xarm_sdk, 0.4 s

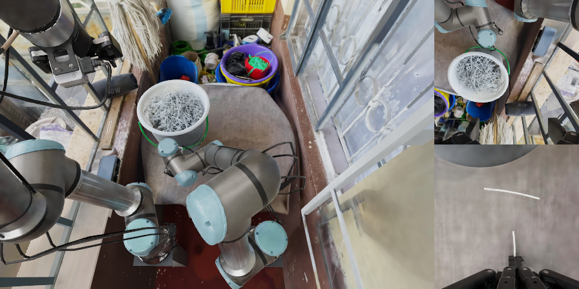R 305 149 13, 0 0 -100, -14 -99 0, 3. L 276 237 718, 47 16 -87, -34 94 0, 87. Camera -135 -47 1064, 52 1 -86, 1 -100 -1
right.set_servo_cartesian([304.8, 149.2, 12.7, 179.9, -0.1, -7.9])
right.set_gripper_position(25)
left.set_servo_cartesian([275.5, 236.6, 718.2, -179.7, 29.7, -160.1])
left.set_gripper_position(847)

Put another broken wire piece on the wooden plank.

right.set_servo_cartesian([295.7, 151.4, 30.4, 179.6, 0.2, -7.9])
right.set_gripper_position(0)
